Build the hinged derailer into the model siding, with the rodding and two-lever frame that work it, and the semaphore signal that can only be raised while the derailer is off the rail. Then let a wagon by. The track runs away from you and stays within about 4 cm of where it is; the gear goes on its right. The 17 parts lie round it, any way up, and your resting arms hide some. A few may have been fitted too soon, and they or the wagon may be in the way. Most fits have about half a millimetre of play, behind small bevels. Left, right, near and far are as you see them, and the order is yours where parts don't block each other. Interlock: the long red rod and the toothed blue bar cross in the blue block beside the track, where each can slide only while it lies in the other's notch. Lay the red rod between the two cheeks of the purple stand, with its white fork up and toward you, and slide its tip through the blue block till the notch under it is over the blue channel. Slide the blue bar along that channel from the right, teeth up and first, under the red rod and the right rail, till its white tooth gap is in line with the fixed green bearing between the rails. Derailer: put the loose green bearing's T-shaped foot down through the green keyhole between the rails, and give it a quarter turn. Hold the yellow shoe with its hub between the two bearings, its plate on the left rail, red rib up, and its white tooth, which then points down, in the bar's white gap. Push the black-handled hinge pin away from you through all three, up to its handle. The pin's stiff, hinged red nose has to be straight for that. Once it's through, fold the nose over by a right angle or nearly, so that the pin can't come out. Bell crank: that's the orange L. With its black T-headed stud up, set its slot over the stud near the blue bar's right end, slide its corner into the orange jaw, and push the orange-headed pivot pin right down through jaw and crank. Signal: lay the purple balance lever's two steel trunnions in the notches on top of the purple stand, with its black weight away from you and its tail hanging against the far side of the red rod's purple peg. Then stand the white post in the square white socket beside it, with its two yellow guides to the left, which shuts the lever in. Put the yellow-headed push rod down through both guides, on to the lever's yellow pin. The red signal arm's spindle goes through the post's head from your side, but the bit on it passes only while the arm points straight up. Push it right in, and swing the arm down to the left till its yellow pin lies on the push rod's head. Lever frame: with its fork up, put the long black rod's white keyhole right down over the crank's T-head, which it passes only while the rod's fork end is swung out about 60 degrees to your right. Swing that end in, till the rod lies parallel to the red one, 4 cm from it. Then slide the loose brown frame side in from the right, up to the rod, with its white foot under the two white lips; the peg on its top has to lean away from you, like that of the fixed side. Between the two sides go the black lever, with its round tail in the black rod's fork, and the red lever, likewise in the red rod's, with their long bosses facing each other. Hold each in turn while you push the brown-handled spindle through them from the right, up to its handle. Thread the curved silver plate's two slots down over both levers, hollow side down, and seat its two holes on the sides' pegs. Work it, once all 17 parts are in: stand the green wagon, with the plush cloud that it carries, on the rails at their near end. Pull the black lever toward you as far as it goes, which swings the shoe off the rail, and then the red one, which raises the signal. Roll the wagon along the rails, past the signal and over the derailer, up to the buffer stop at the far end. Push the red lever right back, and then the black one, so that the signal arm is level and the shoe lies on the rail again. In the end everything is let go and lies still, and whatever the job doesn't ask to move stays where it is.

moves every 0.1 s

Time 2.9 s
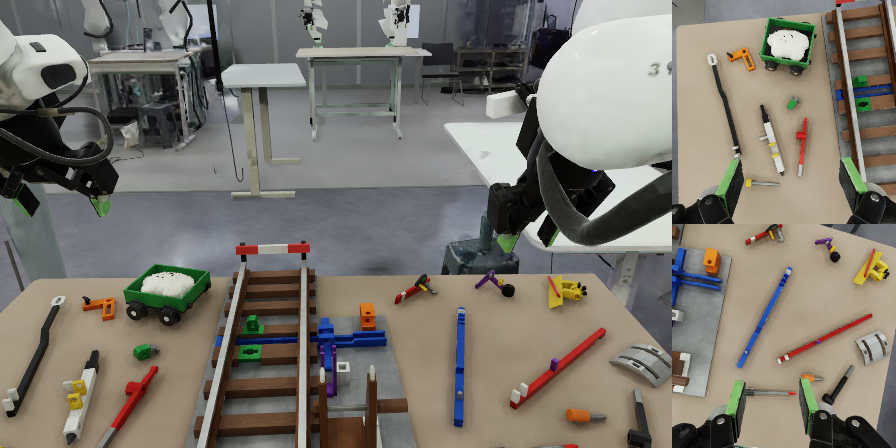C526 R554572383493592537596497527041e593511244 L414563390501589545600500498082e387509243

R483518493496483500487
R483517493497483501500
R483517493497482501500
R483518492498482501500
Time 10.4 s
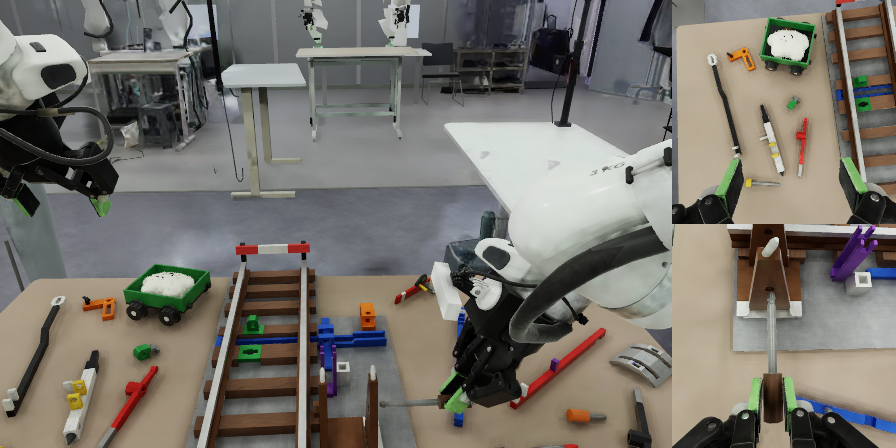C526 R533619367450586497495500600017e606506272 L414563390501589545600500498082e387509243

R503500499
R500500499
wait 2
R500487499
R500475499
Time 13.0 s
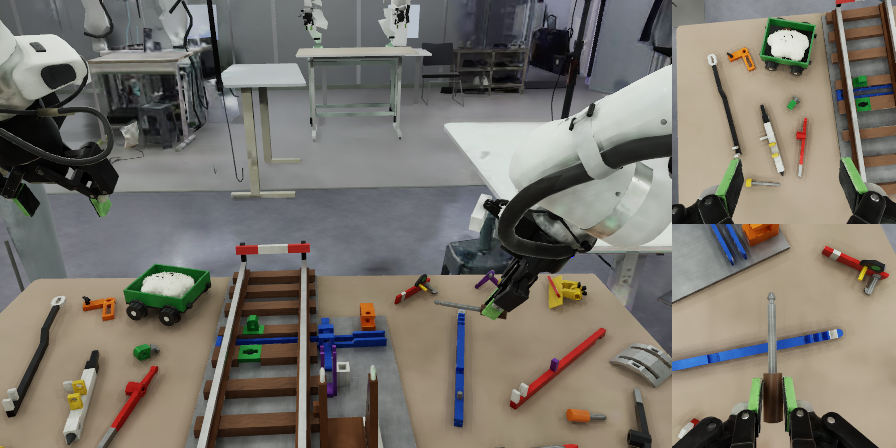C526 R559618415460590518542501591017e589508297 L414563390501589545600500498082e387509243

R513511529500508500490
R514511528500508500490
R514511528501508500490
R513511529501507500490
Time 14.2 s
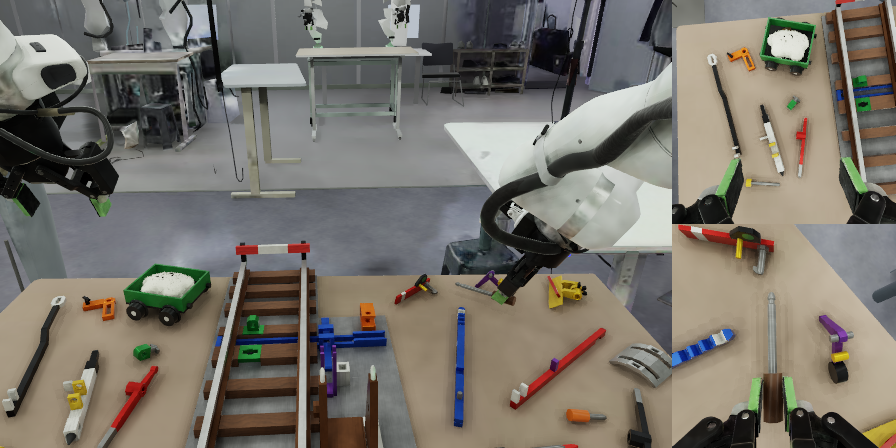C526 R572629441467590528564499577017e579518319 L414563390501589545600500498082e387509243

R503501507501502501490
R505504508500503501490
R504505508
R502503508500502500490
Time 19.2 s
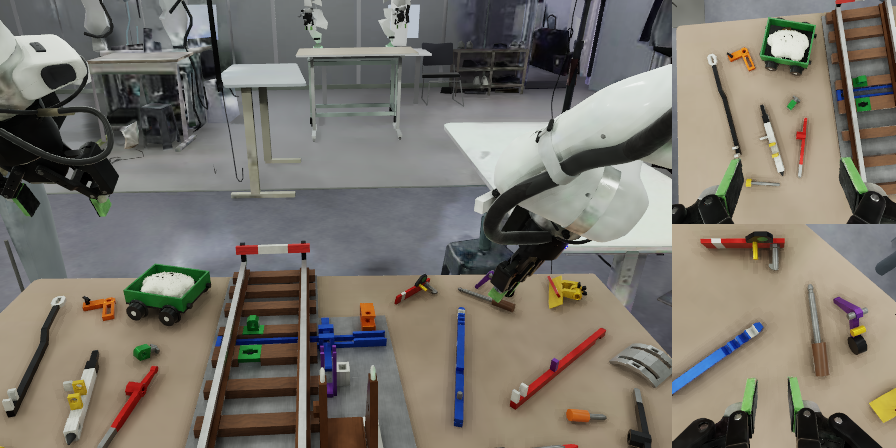C526 R567621431472592526576505565026e583512308 L414563390501589545600500498082e387509243

R479490475496506499500
R480491475496506499500
R480491475495506498500
R479491474495506498500
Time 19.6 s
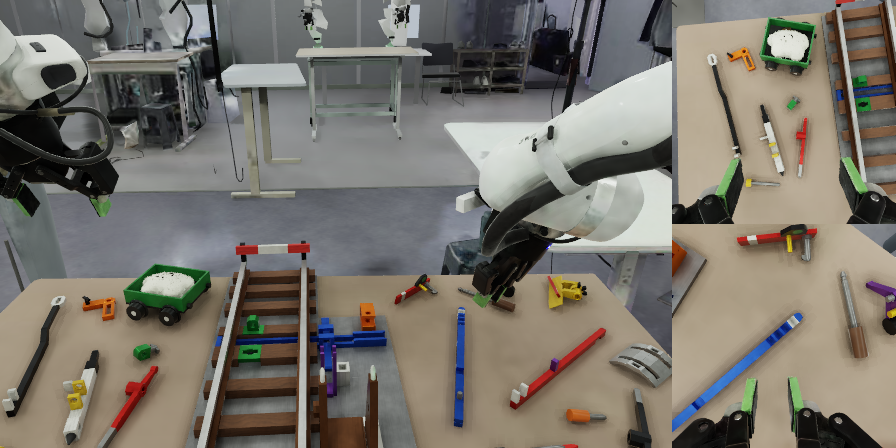C526 R558618421476595522581507558026e586508299 L414563390501589545600500498082e387509243

R479490475496507498500
R479490475496507498500
R479491475496506498500
R478490476496506498500
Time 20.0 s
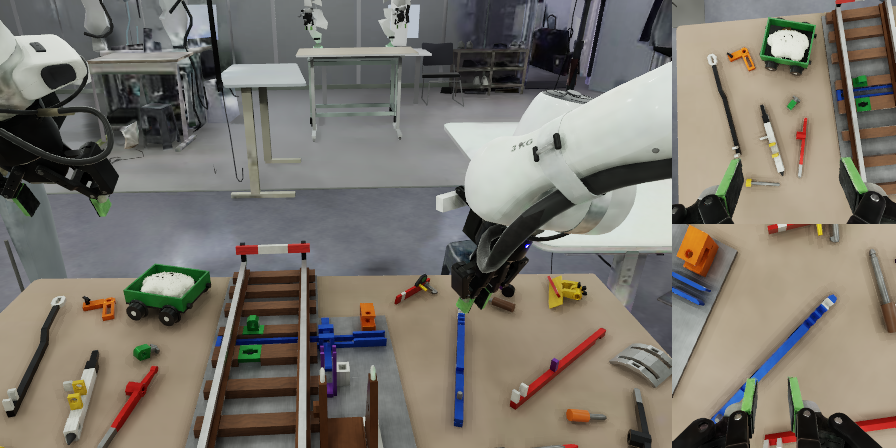C526 R549613411480596518587509549026e589507293 L414563390501589545600500498082e387509243

R479490476496506498500
R479491475496506498500
R479490475496506498500
R479490475496507498500
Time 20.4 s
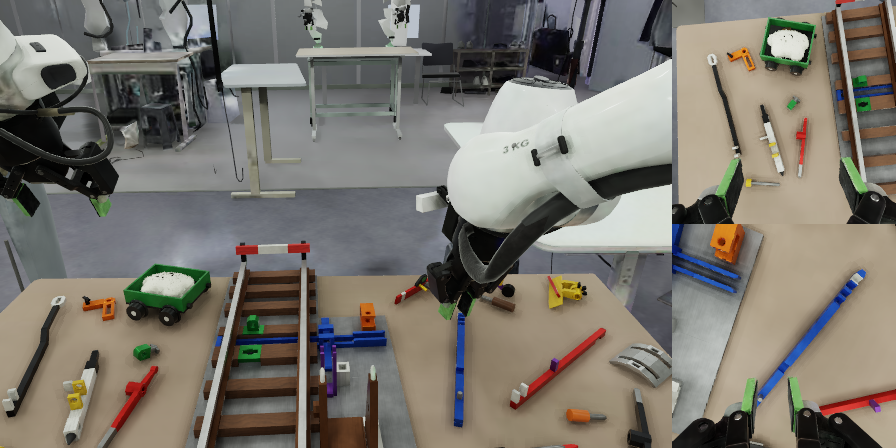C526 R540609400484598514591509539026e591506288 L414563390501589545600500498082e387509243

R478490475496507498500
R478491476497506497500
R479491476497506497500
R478490476497506498500
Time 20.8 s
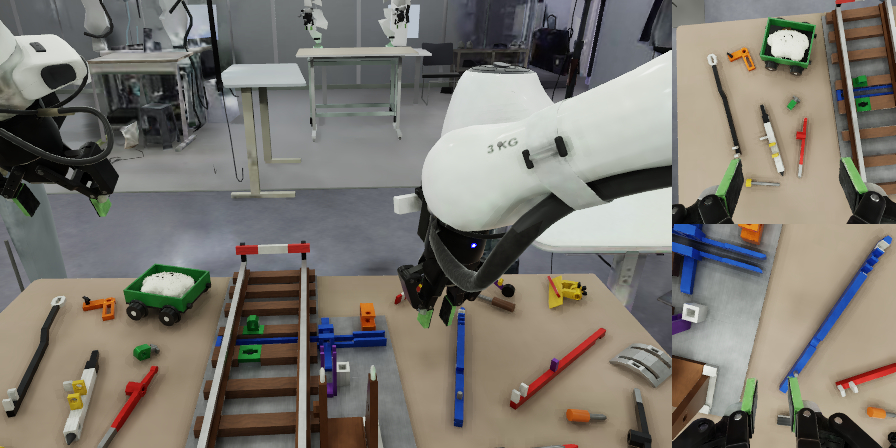C526 R530606390489599510595507530026e592505284 L414563390501589545600500498082e387509243

R479489476496506498500
R479489477496507497500
R478489476497507497500
R478490476497506497500
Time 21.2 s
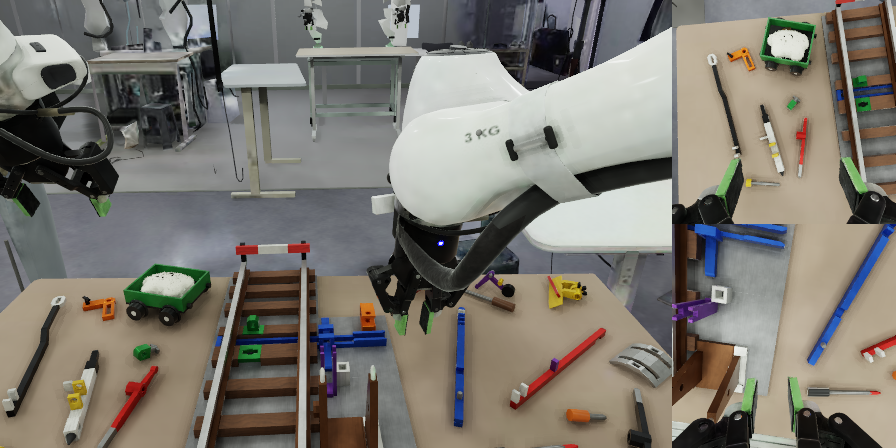C526 R521601380494600506598505520026e592505282 L414563390501589545600500498082e387509243

R479490475497506497500
R479490478497506497500
R487494487498504499500
R489499489498503499500
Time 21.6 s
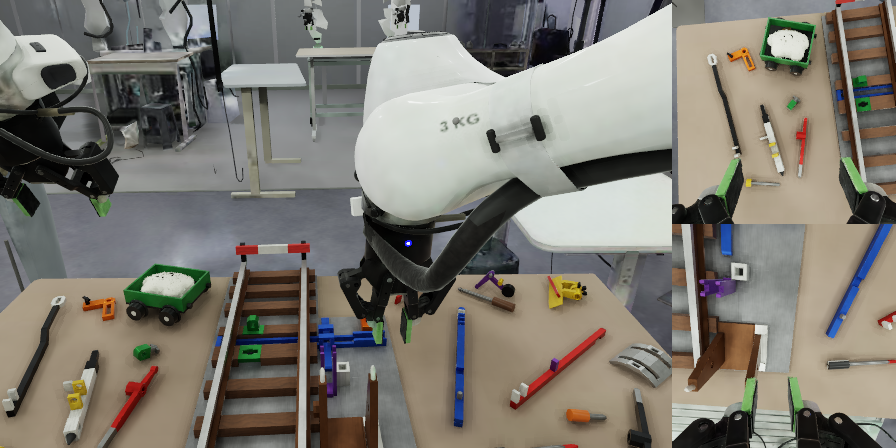C526 R514598372497600503599503512026e591505281 L414563390501589545600500498082e387509243

R489501489498504499500
R484500485498503498500
R488498489499502499500
R495503495499502499500
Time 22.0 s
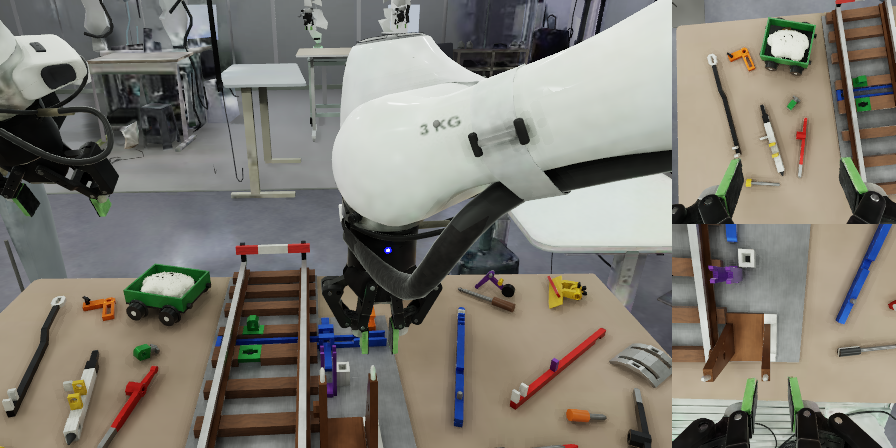C526 R510598368499600501600501508026e589505281 L414563390501589545600500498082e387509243

R497507496
R496509496
R495508497
R496506497500501500500
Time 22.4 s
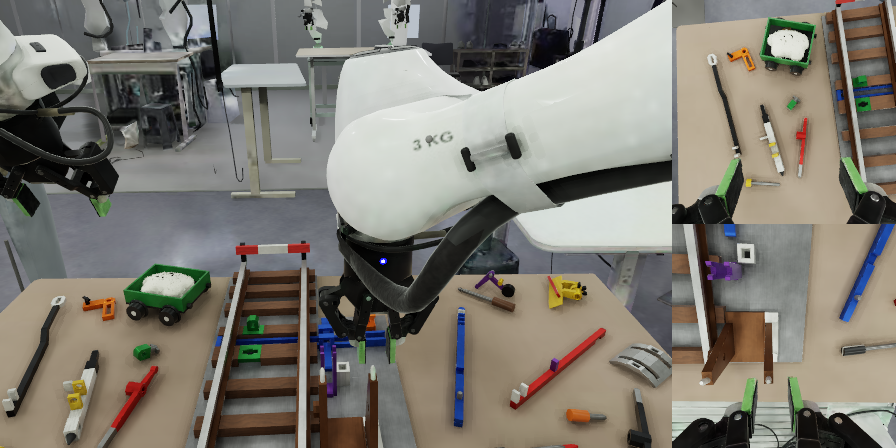C526 R509601366500600500600500507026e588505282 L414563390501589545600500498082e387509243

R496507496
R495507496499501500500
R497504498
R498501500
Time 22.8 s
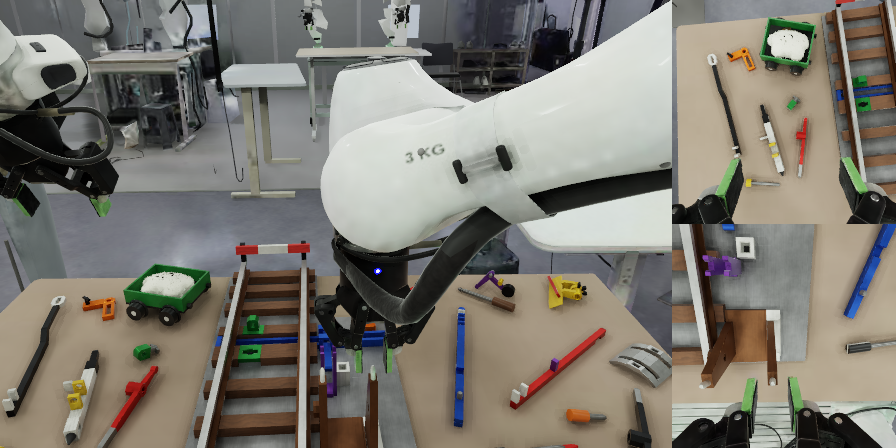C526 R508603365501600500600499505026e588505282 L414563390501589545600500498082e387509243

hold
hold
hold
hold
R500510499500499500500
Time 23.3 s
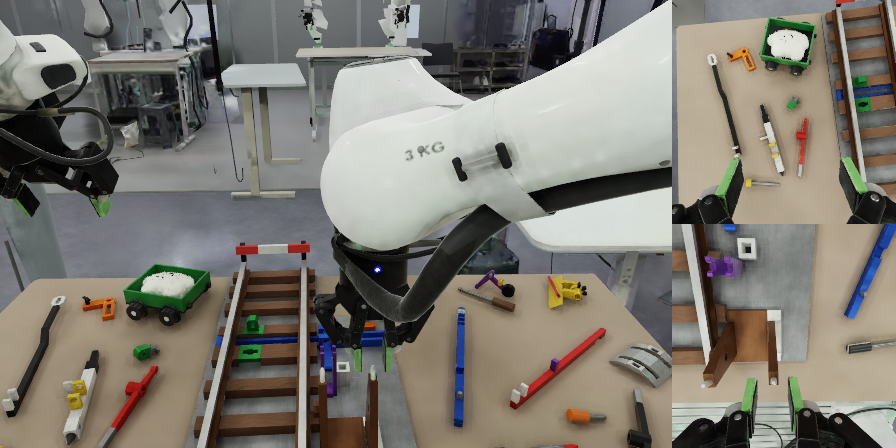C526 R508603365500600499600500506026e587505283 L414563390501589545600500498082e387509243

R500517499
R500517500500499500500
R499512501
R499508500
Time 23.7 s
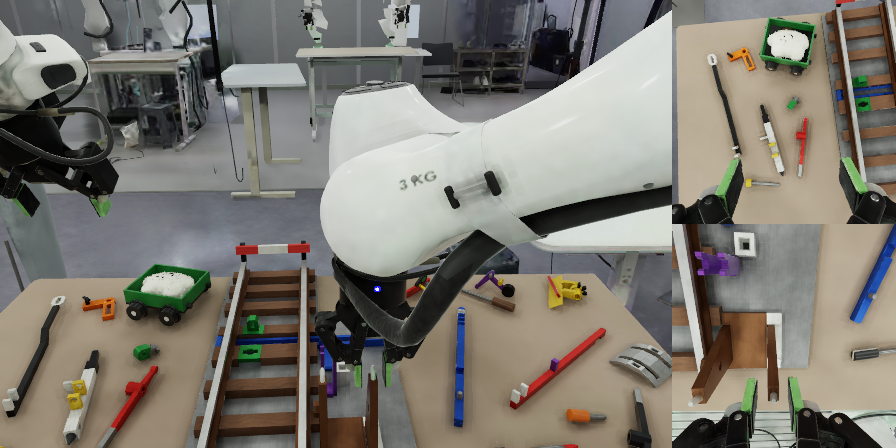C526 R508609365501600499600499507026e586505284 L414563390501589545600500498082e387509243

R499510500
R500509500
R500505500
R500505500
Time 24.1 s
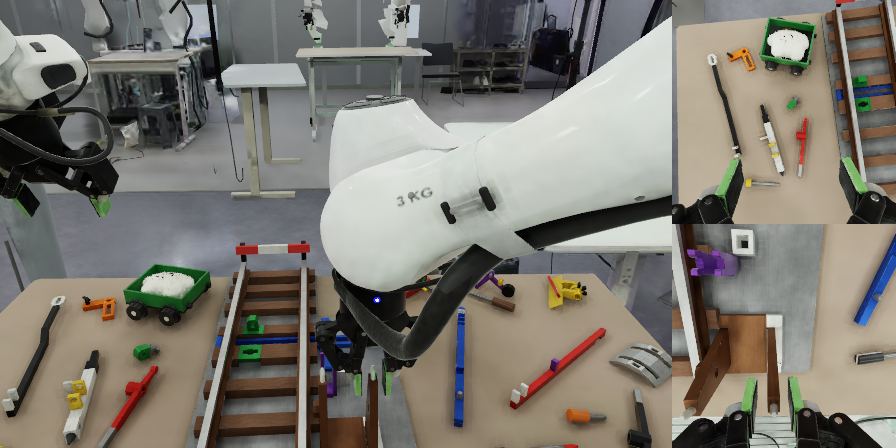C526 R508612365501600499600499507026e585505284 L414563390501589545600500498082e387509243

R499507500
R499508500
R499504500
hold
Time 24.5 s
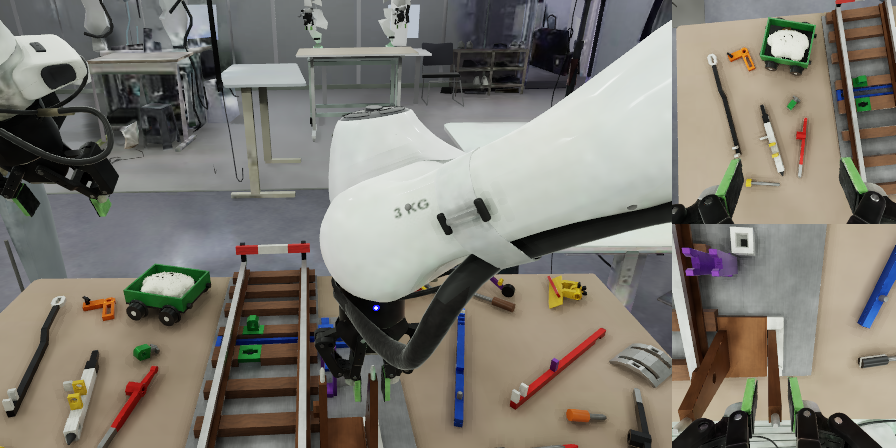C526 R508614365501600499600499507026e584505285 L414563390501589545600500498082e387509243

R500499500500500500474
R500500500500500500474
R500500500500500500477
R500500500500499500486
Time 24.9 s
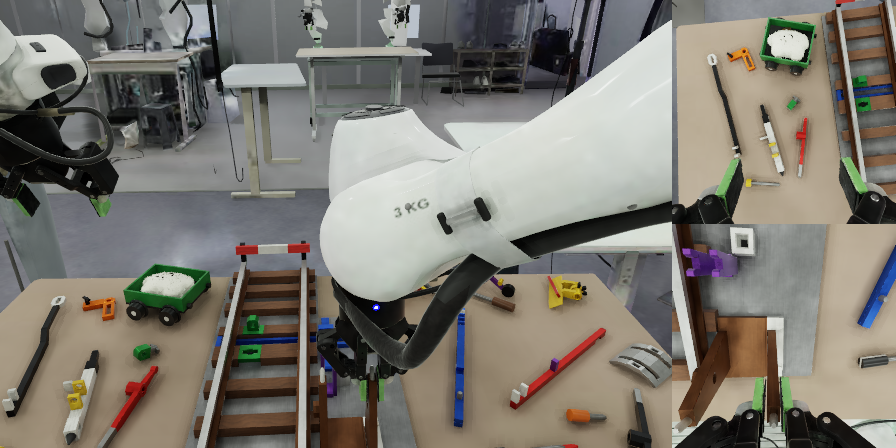C526 R508614365501600499600499507011e584505285 L414563390501589545600500498082e387509243

R500500500500499500489
R500500500500500500489
R500500500500500500489
R502500500500501501490
R504500500
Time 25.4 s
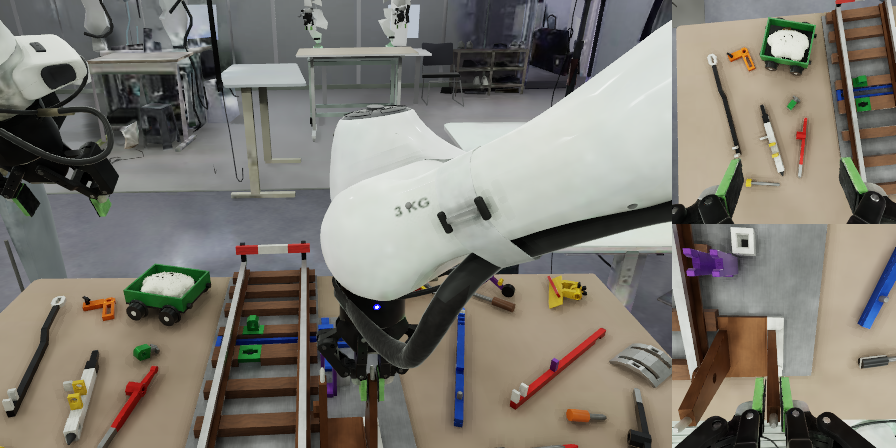C526 R508614365500600499600500507011e585505285 L414563390501589545600500498082e387509243

R506500500500502501490
R507500500
R504500500
hold
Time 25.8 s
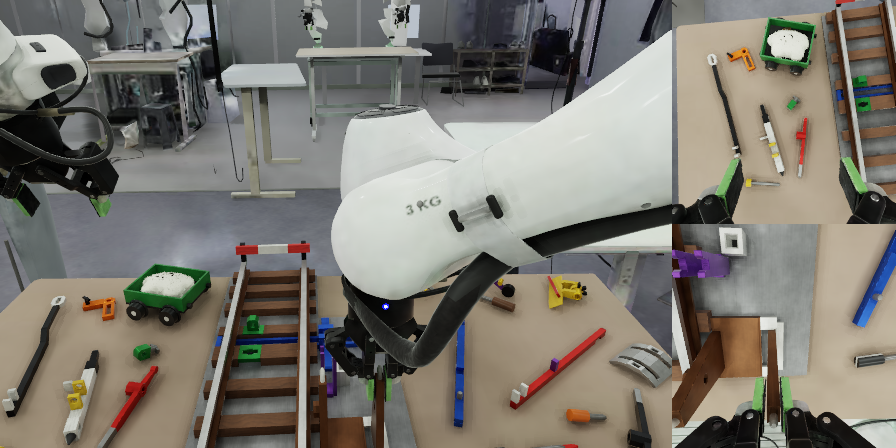C526 R510614365500600499600501505011e586505284 L414563390501589545600500498082e387509243

hold
hold
R505500500
R509500501501500500490
R510500501
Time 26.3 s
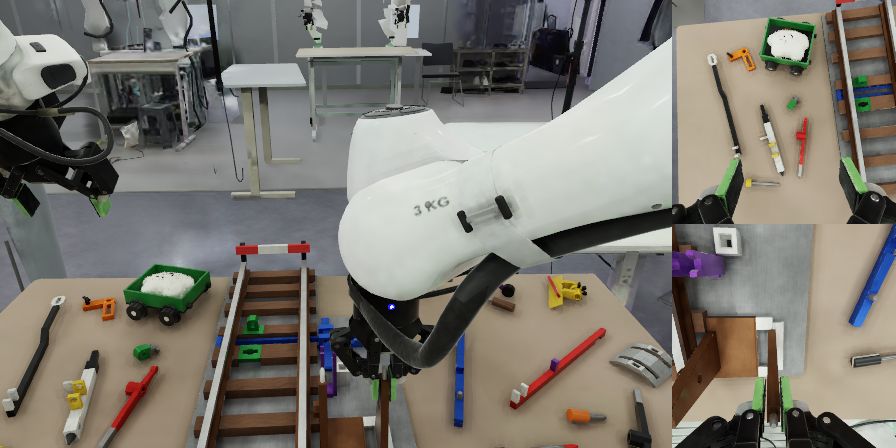C526 R512614365499600499600501505011e587505283 L414563390501589545600500498082e387509243

R506500501
R506496501
R509492501
R508493500
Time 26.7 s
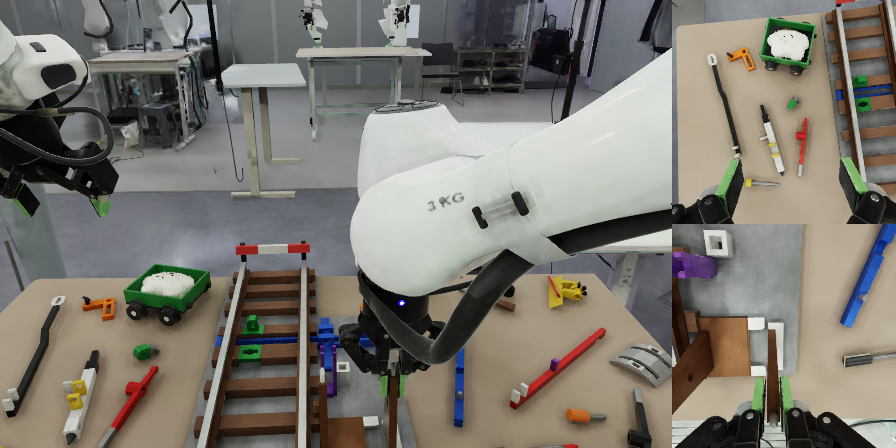C526 R515612366499600500600501505011e589505282 L414563390501589545600500498082e387509243

R504497500
hold
hold
hold
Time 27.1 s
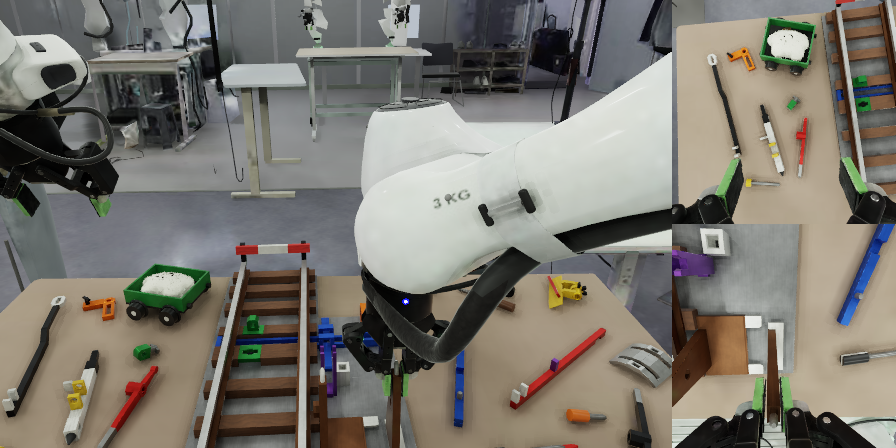C526 R515612365499600500600501505011e590505281 L414563390501589545600500498082e387509243

hold
R504488501501501500490
R509478501501502500490
R522480499500505500490
R532492498499508500490
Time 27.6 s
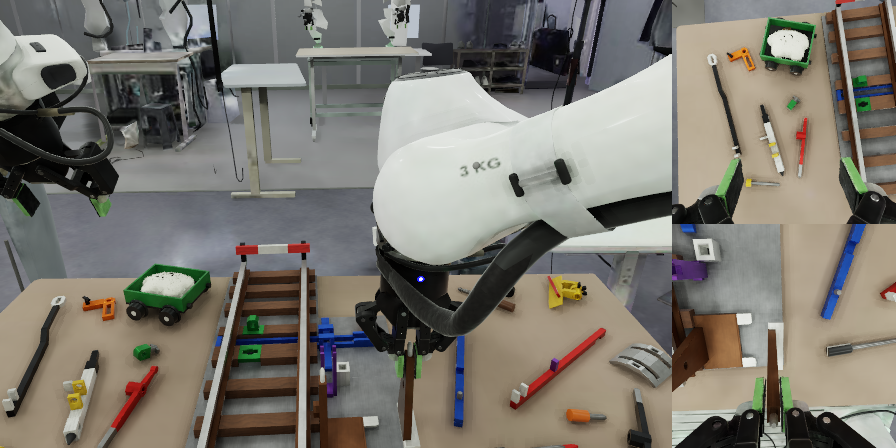C526 R521606366499600500600501500011e594505277 L414563390501589545600500498082e387509243

R536502500500509500490
R534500499500508500490
R532497499500508500490
R534498499500508499490
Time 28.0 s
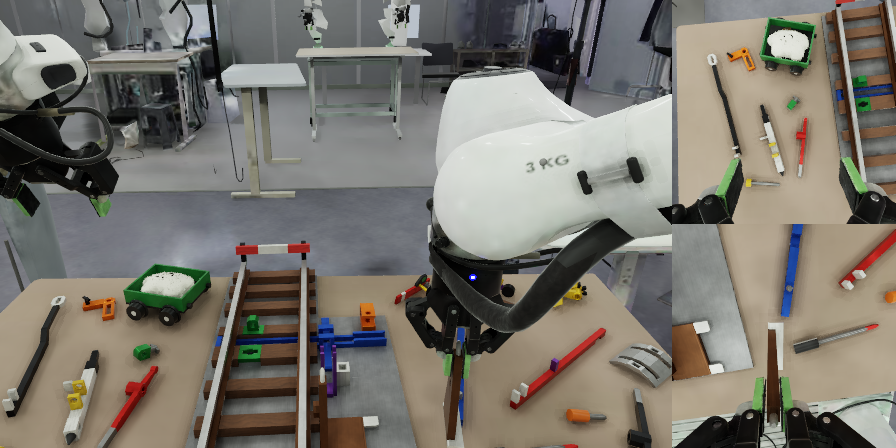C526 R535606366499600500599501487011e600505271 L414563390501589545600500498082e387509243

R534500499501508499490
R533500498500508500490
R534499498500508500490
R534499500500508500490
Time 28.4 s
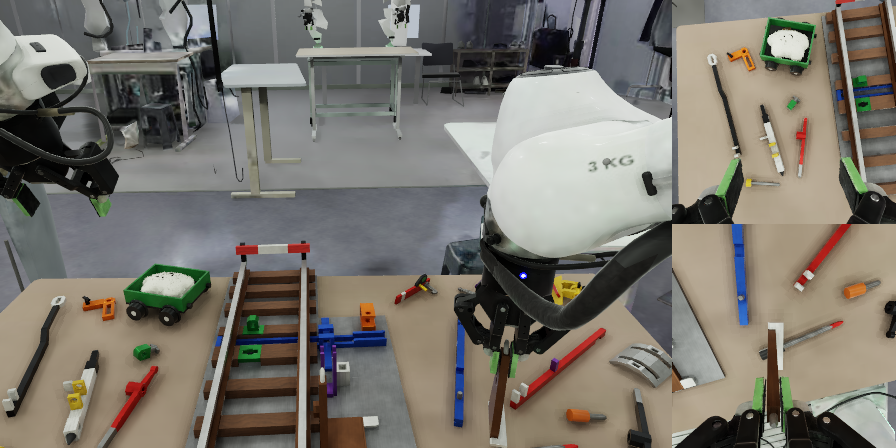C526 R550605366500600500597500475011e604506265 L414563390501589545600500498082e387509243

R533500499500508500490
R533500498500508500490
R534500499500508500490
R533499499500508500490
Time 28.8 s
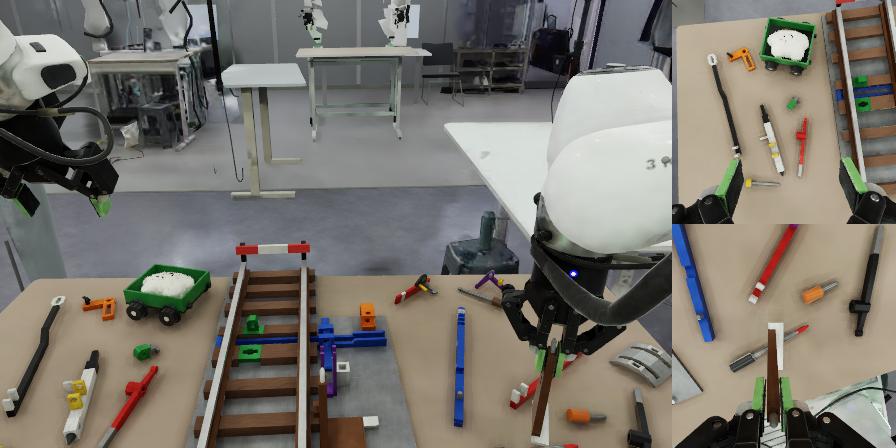C526 R564605367499600500593501463011e607508259 L414563390501589545600500498082e387509243

R534500499500508500490
R534500499500508499490
R533500498500508500490
R533500499500508500490
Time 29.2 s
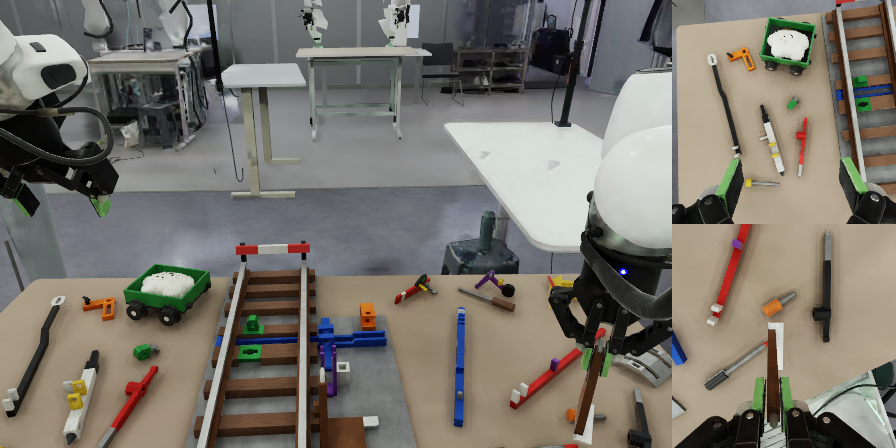C526 R578605367500600500588500452011e608509255 L414563390501589545600500498082e387509243

R533500499500508500490
R533500499500508500490
R532499499500508500490
R534500499500508500490
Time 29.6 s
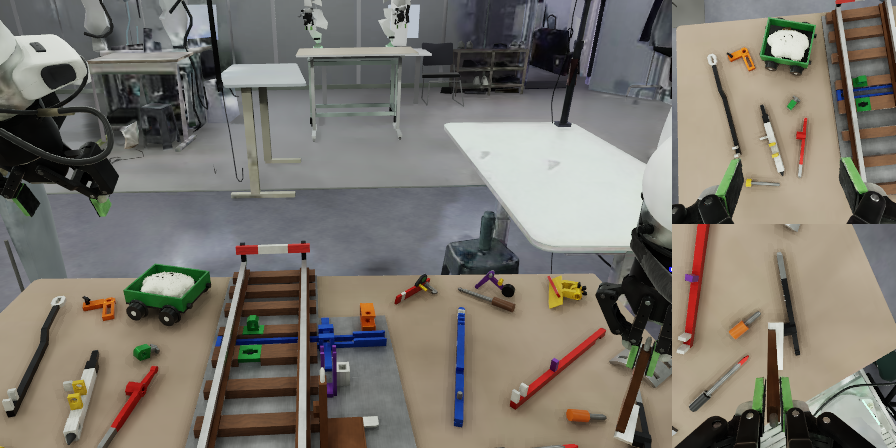C526 R592605367500600500581501441011e608510252 L414563390501589545600500498082e387509243

R533500499500507499490
R532500499500507500490
R518499500500504500490
R517501500500504500490
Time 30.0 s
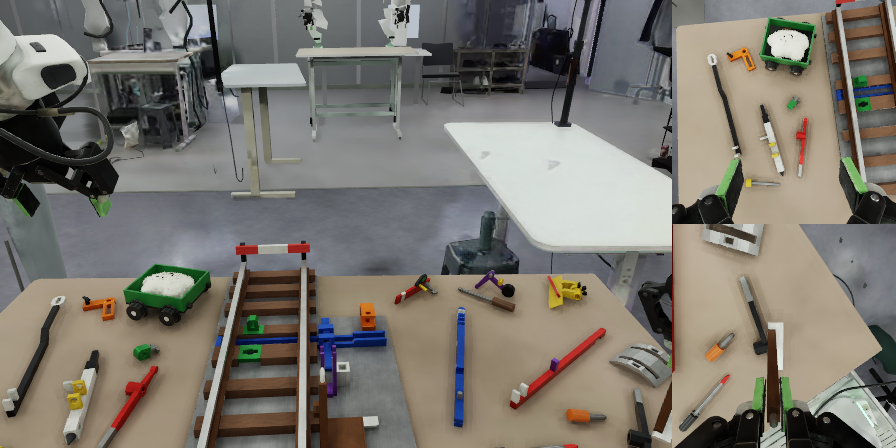C526 R603605367500600501575501434011e607510250 L414563390501589545600500498082e387509243

R516503500500505499490
R521504500500505500490
R512502501
R507504501500501500490
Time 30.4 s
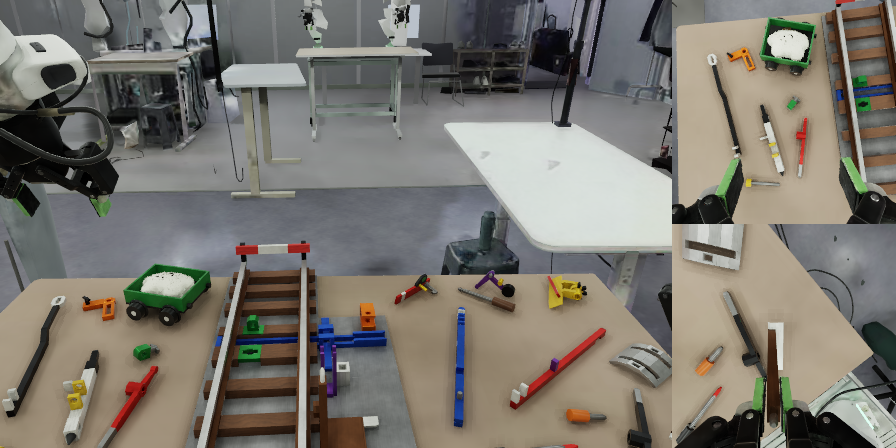C526 R609607367500600501572501430011e606510251 L414563390501589545600500498082e387509243

R507505501500502500490
R509507500
R507505500500502500490
R505504500
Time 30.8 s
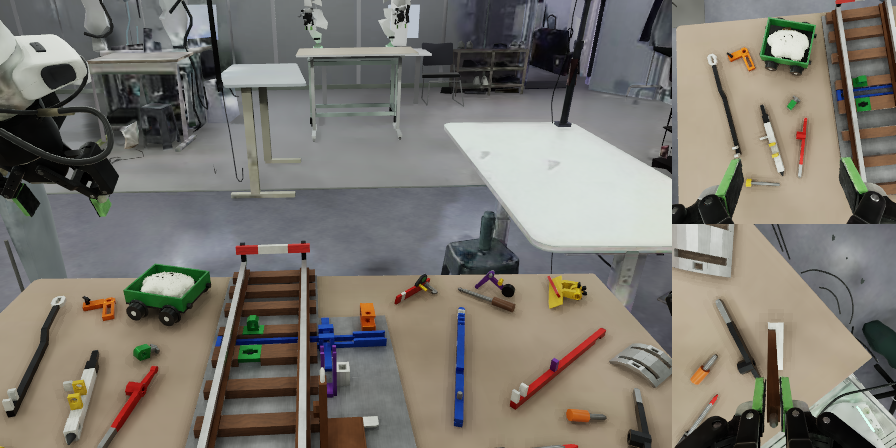C526 R612609367500600500570501428011e606509252 L414563390501589545600500498082e387509243

R506505501
R506505500500501500490
R505504500
R502502500
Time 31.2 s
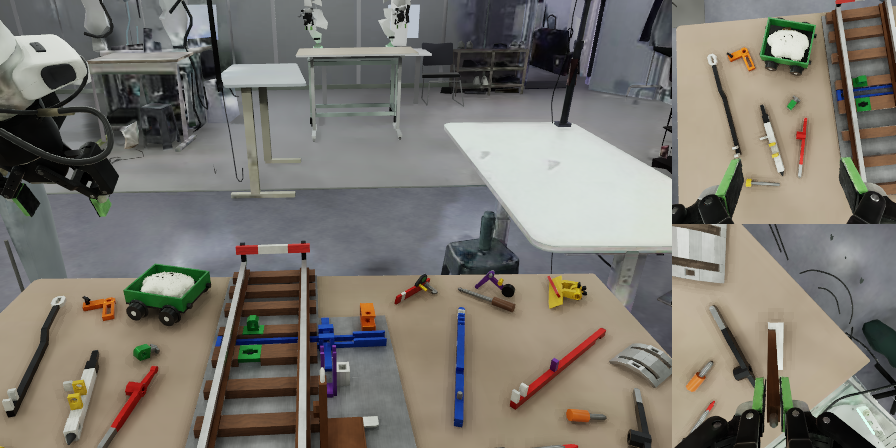C526 R614610367500600500569500428011e606509253 L414563390501589545600500498082e387509243

hold
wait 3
R500505500
R500508500
R500509500
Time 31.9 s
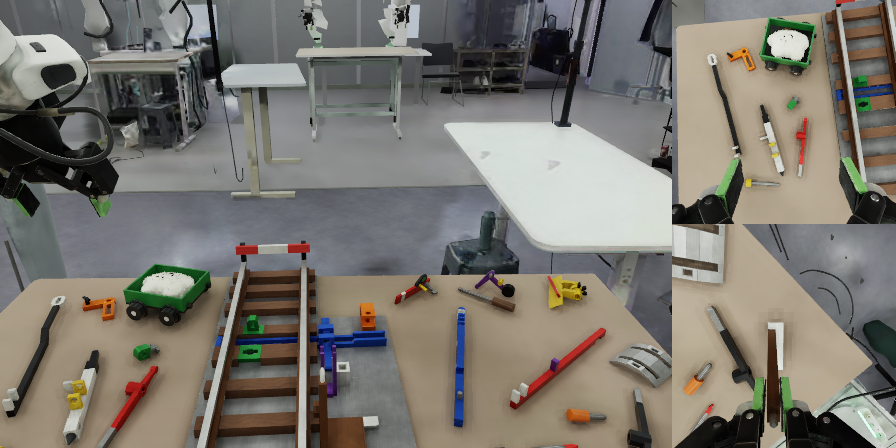C526 R614612367500600500569500428011e606509253 L414563390501589545600500498082e387509243

R500507500
R500506500
R501506500
R501505500
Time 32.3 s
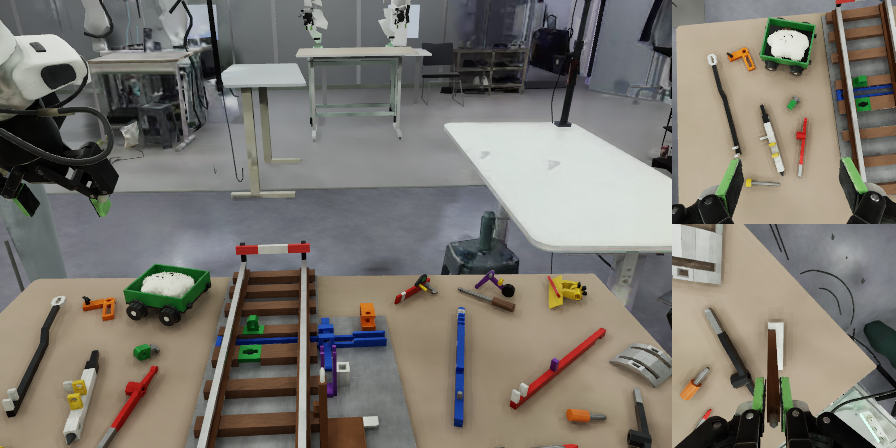C526 R614615367500600500569500428011e606508254 L414563390501589545600500498082e387509243

R500504500
R500502500
hold
hold
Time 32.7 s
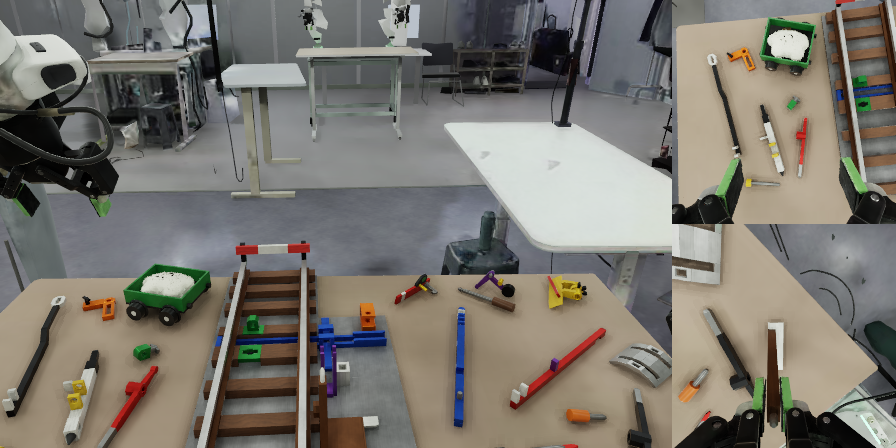C526 R614616367500600500569500428011e606508255 L414563390501589545600500498082e387509243

hold
R500500500500501500514
R500500500500501500514
R500500500500500500514
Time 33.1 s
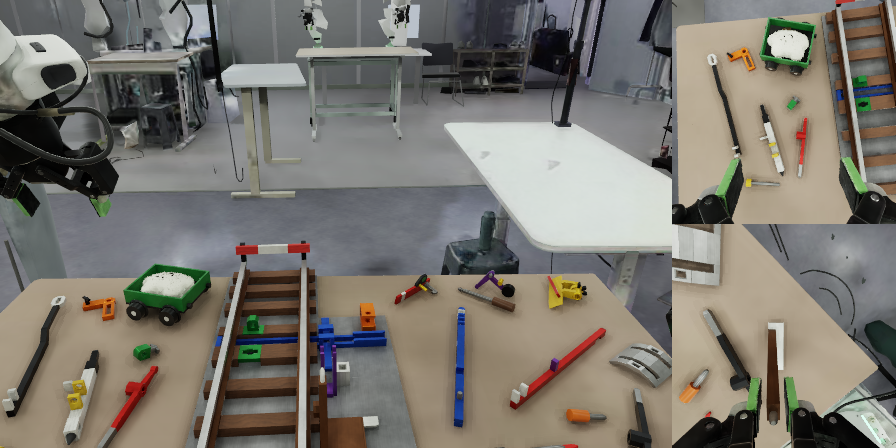C526 R614616367500600501569501427022e606508255 L414563390501589545600500498082e387509243

R500500500500500500506
R500489500
R500478499
R499470498
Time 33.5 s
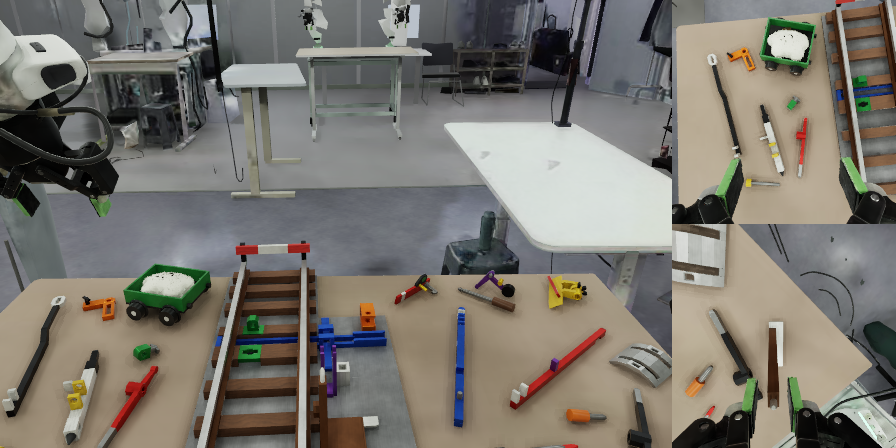C526 R615610367500600501569501427025e606509253 L414563390501589545600500498082e387509243

R498472497
R498486498
R498497499
R498502499
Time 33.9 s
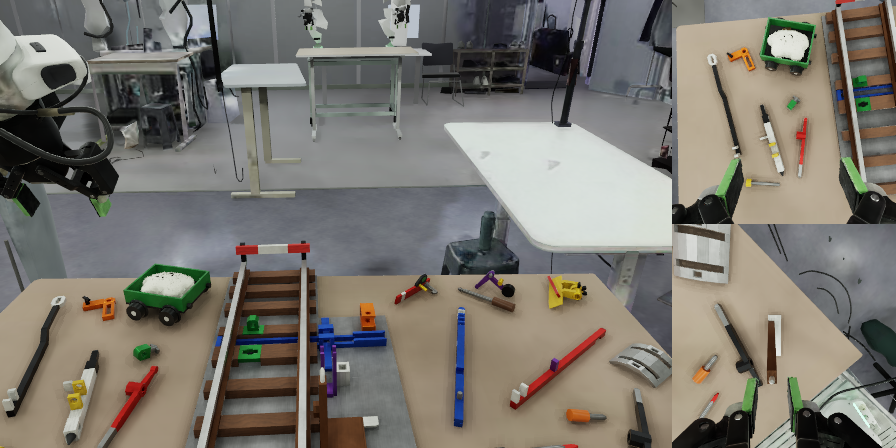C526 R614604367500600501569500427025e606510250 L414563390501589545600500498082e387509243

hold
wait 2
R496491503
R494482507
R489485516499501499500
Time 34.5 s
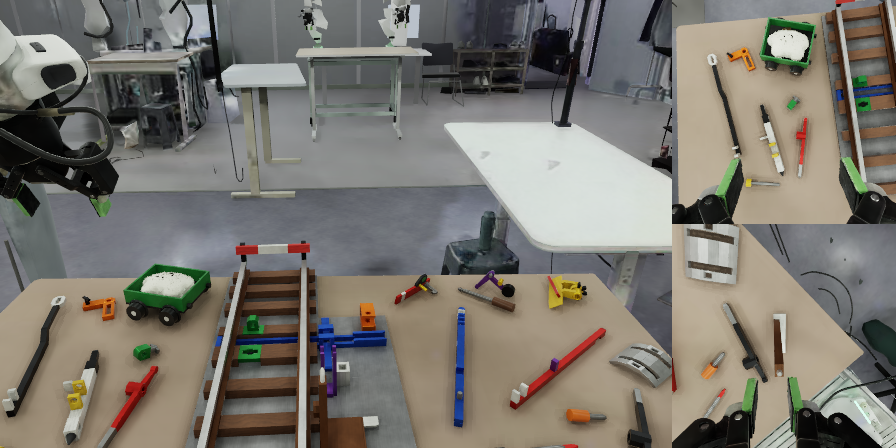C526 R613600369500600501568501427025e605509252 L414563390501589545600500498082e387509243

R485497524498502499500
R483512527
R485515526499501500500
R487516522499501500500
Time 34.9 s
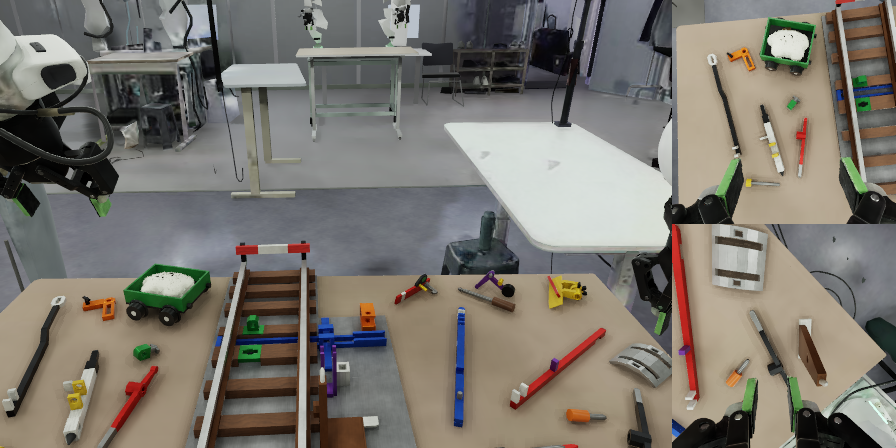C526 R606604379501600499567499426025e602506265 L414563390501589545600500498082e387509243

R486517522499502500500
R485518523
R486518523499501500500
R486517522
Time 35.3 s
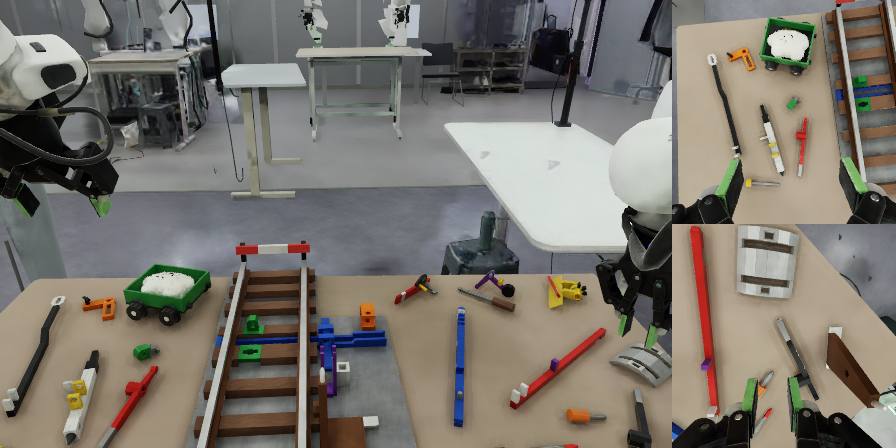C526 R601612388501600498566497425025e599505277 L414563390501589545600500498082e387509243

R486517523499501499500
R486518523499502499500
R486517522
R492510514
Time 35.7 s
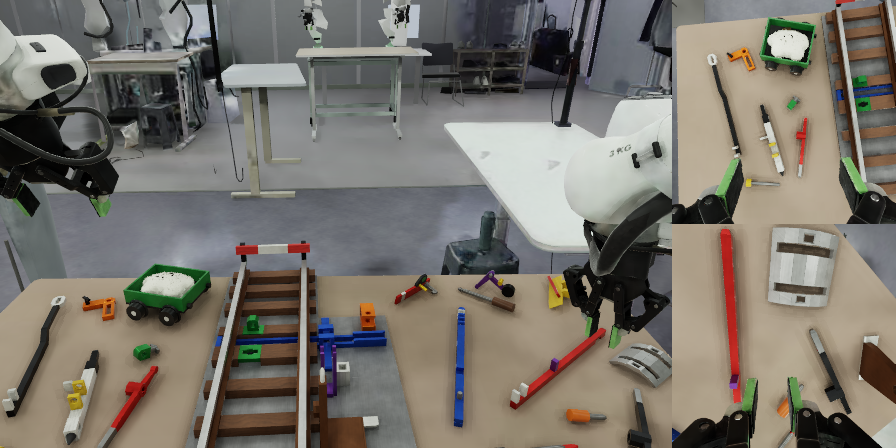C526 R595619397503600496564496424025e595506290 L414563390501589545600500498082e387509243

R493508512500501500500
R493507511
R491511514499501500500
R493509510
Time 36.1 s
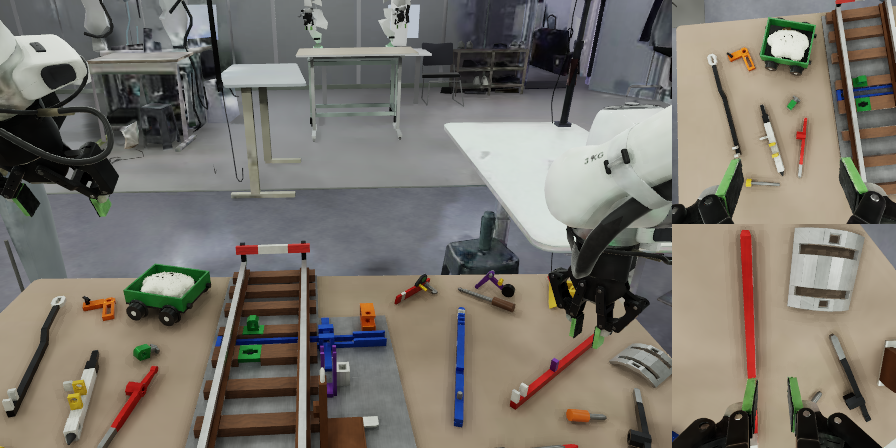C526 R592623402503600496563495423025e592507296 L414563390501589545600500498082e387509243

R495504507
R496502506
R495505506
R496505507
